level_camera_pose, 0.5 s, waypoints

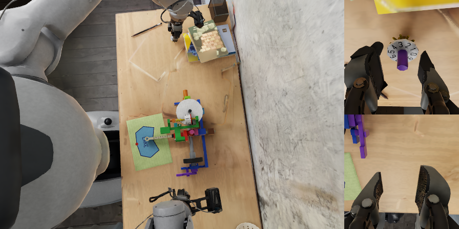R 51 773 -163, 23 97 2, 15 -1 -99, 42. L 12 906 555, -9 100 -1, 12 0 -99, 38. Camera 949, 0 98 19, 100 0 0
R513693209523597502515499401042 L503727389491600499512500401038

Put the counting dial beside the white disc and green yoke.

R513693209524597502516498401042 L503727389491600499512500401000
